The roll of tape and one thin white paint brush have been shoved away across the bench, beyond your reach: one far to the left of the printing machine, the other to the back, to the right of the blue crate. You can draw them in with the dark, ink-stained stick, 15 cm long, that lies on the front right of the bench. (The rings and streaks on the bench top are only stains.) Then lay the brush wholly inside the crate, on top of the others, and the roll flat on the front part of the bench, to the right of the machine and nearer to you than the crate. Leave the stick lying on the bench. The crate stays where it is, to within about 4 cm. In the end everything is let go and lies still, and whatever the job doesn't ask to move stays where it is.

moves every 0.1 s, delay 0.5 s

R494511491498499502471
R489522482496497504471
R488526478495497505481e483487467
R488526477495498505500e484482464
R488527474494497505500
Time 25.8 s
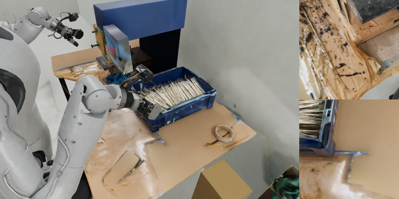C541 R498623380566557549557503418121e429634293 L398622519579561505507499400121e300625467

R487526477495497505500
R487526477496498505500
R486527477495497505500e478485476
R487526478495498505500e481483477
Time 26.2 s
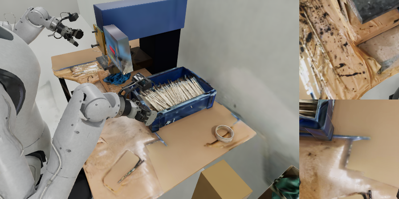C541 R494630374561562549560503420093e424632286 L398622519579561505507499400121e300625467

R487527476494497505500
R486526477495497505500
R488525478496498505500
R492516487498499504500
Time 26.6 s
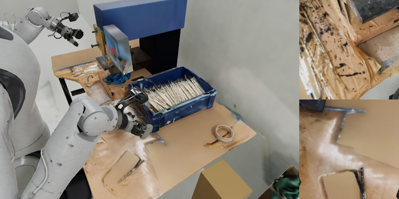C541 R489640366555569548564502423093e415629277 L398622519579561505507499400121e300625467

R494513489498499503500e492491492
R494512489498499502500e492490491
R494514488497499503500
R494511491498499503500
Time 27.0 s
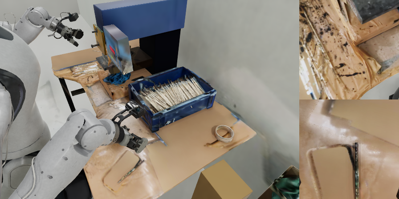C541 R484649357548575545567501426093e407624271 L398622519579561505507499400121e300625467

R496508493
R497507494499499501500
R497506495
R498506495499500501500
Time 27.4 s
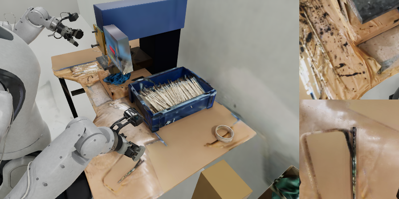C541 R481655352544579544569502427093e403622268 L398622519579561505507499400121e300625467

R497506495
R497506495499500501500
R498504497e500495496
Re502495497
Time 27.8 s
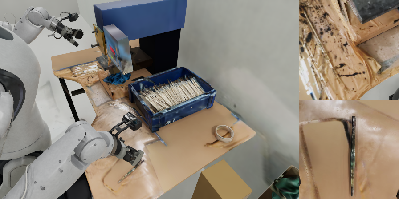C541 R480657350542580543570502428093e400621267 L398622519579561505507499400121e300625467

hold
hold
hold
R499503498500500501500 L501503495498500499460
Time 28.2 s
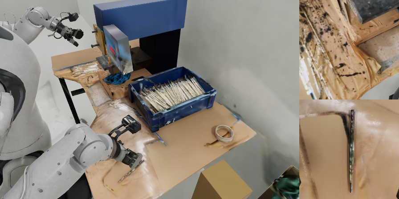C541 R478659348541581542570502428093e399621267 L398622519579561505507499400121e300625467

R498505497499500501500 L503505489495499499460
R497507497499500502500 L504507486494499498460e484491494
R497508498 L504507485495500498460e479486495
R496508498498500502500 L501511486494500500464
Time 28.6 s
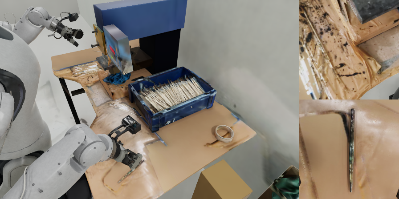C541 R478659348541581542570502428093e399620266 L398622519579561505507499400121e300625467

R496507498 L501507489495500500479
R496507497499500501460 L502506488495500499493e488491496
R496509497499500501460 L503507487495500499500e486489495
R495511496498500502462 L502510486495500500500
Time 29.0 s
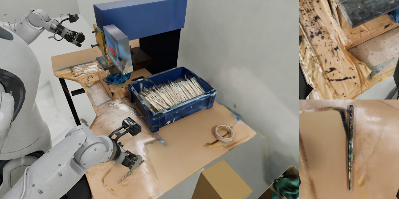C541 R478661347540582541570502428093e399619266 L399624514581559502508492401064e297623465

R495511496498500503481 L503508485494499499500
R495511496498500502492 L503507485494499498500
R494511496498500502500 L503507485494500498500e494498492
R494510497 L503507488495500499500e494496495
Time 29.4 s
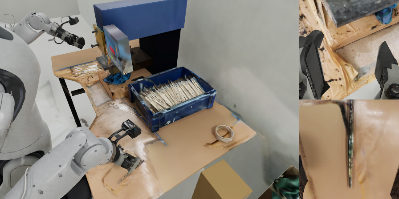C541 R477664346539583540569502428071e399619266 L400625511582557499509485401043e293621463

R495510497499500502500 L502508488495500499500
R495510497498500502500 L503507486495499499500
R495511496498500502500 L503507485494499499500
R495511496498500502500 L504507486494500498500
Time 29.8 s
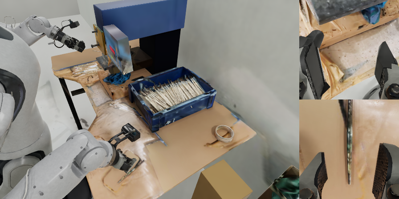C541 R475668344537585537569502428043e398619265 L402628504583555495509476403043e291621460

R495511496498500502500 L503507486494500498500
R495510497498500502500 L503507486494499498500
R495509497 L503506487495499499500
R495509497499500502500 L503507487495500499500
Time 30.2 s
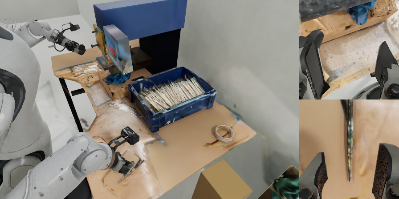C541 R474672343535587535569502427043e397618265 L403631500584554492510470405043e290621457

R495511496498500503500 L503507487495500498500
R495511496498500503500 L503507486494499498500
R495510496 L503507485494499499500
R496510497498500501500 L503507486494500499500
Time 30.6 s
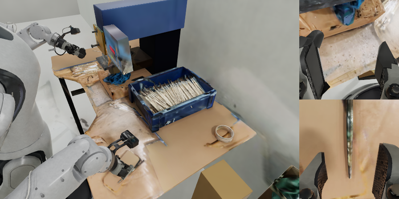C541 R472675341534588533569501427043e397618265 L404633495585551489510463408043e290623454

R494511497498500502500 L503507486494500498500
R495509497 L503506488495499498500
R498508498 L503506488495499499500
R498509499499500501500 L503506487495500499500
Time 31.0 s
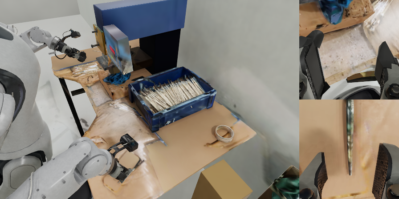C541 R471679340531590531568502427043e397618265 L405636490587548486510456411043e289624450

R498509500 L503507486494500498500
R499508501 L503507486494499498500
R500507500 L503506487495499499500
R499507500 L503506488495500499500
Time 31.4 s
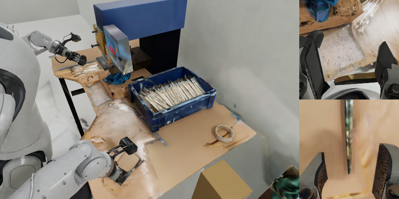C541 R469682338530591529568501427043e396618265 L406638485588545483509449414043e289625446

R499505501 L502504491496500499500
R499504501 L501504492497499499500
R500502501 L501504492497499499500
R500502501 L502504492496500499500
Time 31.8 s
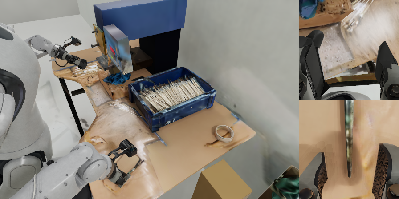C541 R469686338529591529568501427043e396618265 L407641480589541480509442419043e289626442

R500502502 L502504493497500499500
R500502501 L502504494497500499500
L501504494
R500501501 L501503495498500499500
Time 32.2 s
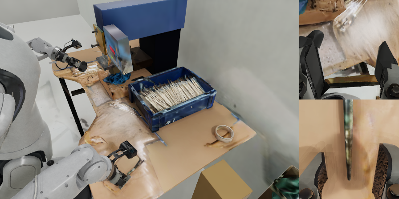C541 R469687338529591528568501427043e396618265 L408643477590539479509438422043e290626439

L501503495498499499500
R499501501 L500503495497499500500
R500501502 L500503495
R499502501 L501502495498500500500
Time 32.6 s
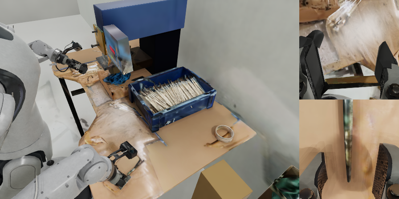C541 R469688338529591528568501427043e396618265 L409644474590537478508435424043e290627438

R500502501 L501503494
L501503495498500499500
L501502495
R500501501 L501503495497500499500
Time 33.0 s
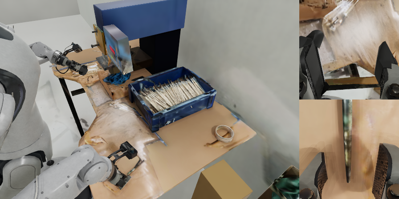C541 R469688338529591528568501427043e396618265 L409645472591536477508433426043e290627436

L501503495
L500502497
hold
hold
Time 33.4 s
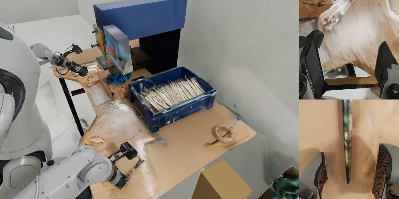C541 R469689338529591528568501427043e396619265 L410645471591535477507432427043e290627435

hold
hold
R499501501
R499502500
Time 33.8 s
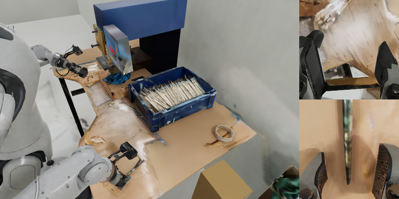C541 R469689338529591529568501427043e396619265 L410646469591534476507430429043e290627434

R499502500
R499502500
R499502499500500501460
R498502499500501501460
R497502499500500502469
R498500499500500501489
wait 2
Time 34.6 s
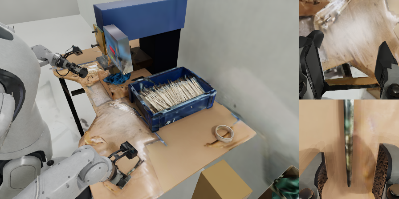C541 R469689338530591529568501427037e397619266 L410646469591534476507430429043e290627434

hold
R499493500500497500496
R499487502502495500496
R500484502503493499496
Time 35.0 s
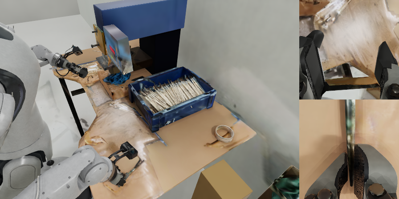C541 R469689338529591529568502427005e397619265 L410646469591534476507430429043e290627434

R500485502502493498496
R501485502502494498496
R499489507502494499496
R498493510502494499496
R496494514503493499496
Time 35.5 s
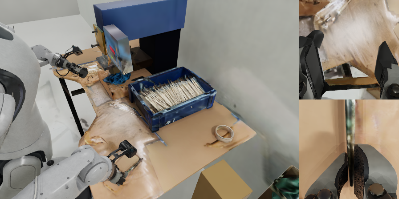C541 R468685339526591534573504432005e396617265 L410646469591534476507430429043e290627434

R496494515503493499496
R496494515503493499496
R498496510502495499496
R497496510502495499496 L503501497499500500500
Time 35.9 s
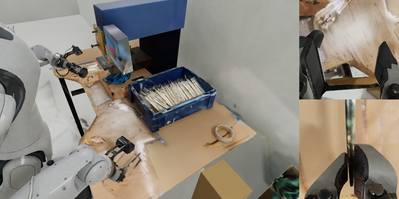C541 R467681341524589538578505438005e396616264 L410646469591534476507430429043e290627434

R496496513502494499496 L506501493497500500500
R496495515502494499496 L507500491497500501500
R496495516503494499496 L507499491498501500500
R496495516503493499496 L507499491498501500500
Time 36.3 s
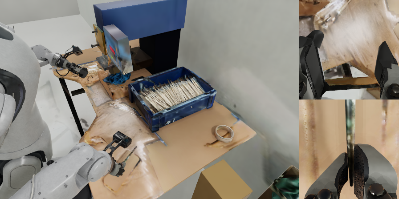C541 R466680345522588543583507445005e398615263 L410646469591534476507430429043e290627434

R497496512502495499496 L506500494
R497496511502495499496 L506499494498501500500
R496496513502494499496 L507499492497501500500
R496495515502493499496 L508500491497501500500
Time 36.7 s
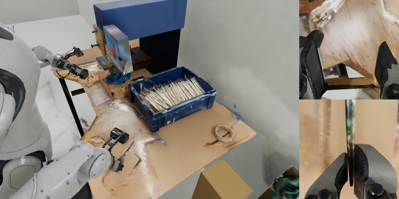C541 R464679350519586547587507451005e400615263 L412647467591534475508428431043e291628433

R496495515503493499496 L507500491497501500500
R496495515503494499496 L507500491497501501500
R497496512502495499496 L507500492
R497496513502494499496 L507499492498501500500
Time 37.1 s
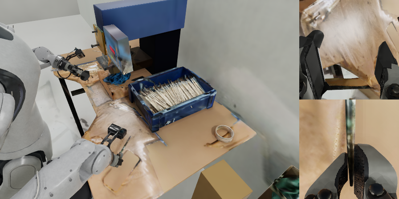C541 R462678355515585551591508459005e402615264 L414647464590533473507426433043e292629434

R496496514503494499496 L507499492497501500500
R496495514503494499496 L507500491497501500500
R496496514502494499496 L507500491497501500500
R497495514502494499496 L507501491497501501500
